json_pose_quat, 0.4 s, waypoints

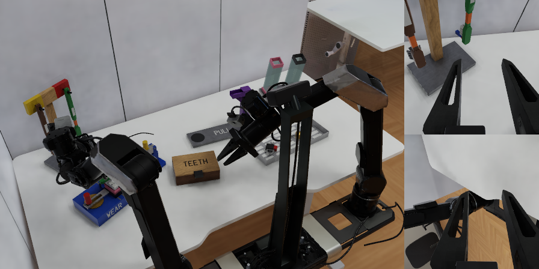R 198 63 130, 12 78 -61, -6 -61 -79, 33. L 447 408 167, 93 -25 -27, -23 -97 11, 41. Camera -504 504 922, 68 -36 -65, -48 -88 -1
{"right": {"position": [0.198, 0.063, 0.130], "rotation": [0.439, -0.896, 0.054, -0.041], "gripper": 0.033}, "left": {"position": [0.447, 0.408, 0.167], "rotation": [0.114, 0.795, -0.060, 0.593], "gripper": 0.041}}

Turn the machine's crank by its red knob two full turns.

{"right": {"gripper": 0.034}, "left": {"position": [0.296, 0.438, 0.110], "rotation": [0.046, 0.871, -0.065, 0.485]}}
